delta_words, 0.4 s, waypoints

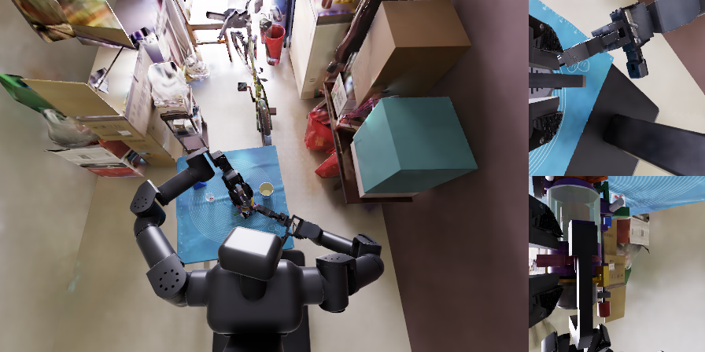R -39 1151 250, -90 -2 44, 1 -100 -3, 27. L -100 1037 265, 40 72 -57, -82 1 -57, 31. Camera 1341, -1 94 35, 100 1 0

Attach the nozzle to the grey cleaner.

R right 34 down 3 near 16 tipaway 0 open 1 L left 15 up 29 away 21 ccw 11 tipright 1 open 1
